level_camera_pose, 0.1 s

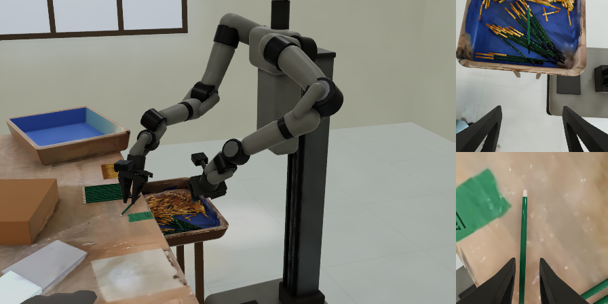R -297 697 1492, -14 86 -49, -97 -1 24, 22. L -80 716 1545, -24 79 56, 91 -1 41, 59. Base. Camera 716, 0 34 94, 100 0 0
R426674623486586451403499524022 L480679636476579556591499541059 B500500500

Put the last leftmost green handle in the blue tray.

R426675623486586451403499525018 L480679636476579556591499541060
